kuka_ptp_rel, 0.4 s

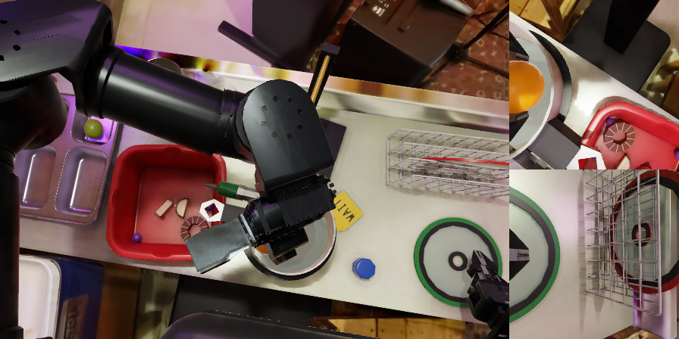R joints -14 -101 91 -128 -71 -30 -32, 247 -400 68, 72 1 -69, 2 -100 0, 0. L joints 92 160 76 -112 -14 -53 -74, 217 4 173, -13 5 -99, 83 56 -9, 50. Camera 183 25 802, 22 4 -97, 17 -99 0

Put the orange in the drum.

L: PTP_REL {A1 2.06, A2 0.16, A3 -0.46, A4 0.99, A5 -2.80, A6 -0.24, A7 0.92}
L: GRIP(64.7)
